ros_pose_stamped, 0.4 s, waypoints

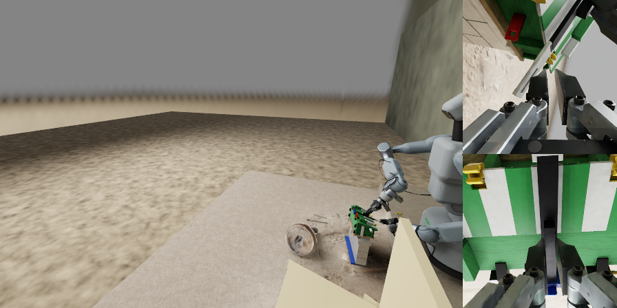R 408 49 327, 54 9 -84, -15 99 0, 10. L 312 49 300, 72 -65 -25, 28 -7 96, 8. Camera 602 1836 1219, 44 -86 -28, -89 -45 0
right_pose: {position: {x: 0.4081, y: 0.0486, z: 0.3265}, orientation: {x: -0.074, y: 0.956, z: 0.024, w: 0.284}}
right_gripper: {position: 0.0100}
left_pose: {position: {x: 0.3124, y: 0.0485, z: 0.3000}, orientation: {x: 0.700, y: 0.370, z: 0.208, w: 0.574}}
left_gripper: {position: 0.0084}

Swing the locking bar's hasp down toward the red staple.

right_pose: {position: {x: 0.4028, y: 0.0472, z: 0.3217}, orientation: {x: -0.075, y: 0.952, z: 0.022, w: 0.296}}
right_gripper: {position: 0.0000}
left_pose: {position: {x: 0.3135, y: 0.0482, z: 0.3026}, orientation: {x: 0.700, y: 0.370, z: 0.208, w: 0.574}}
left_gripper: {position: 0.0000}
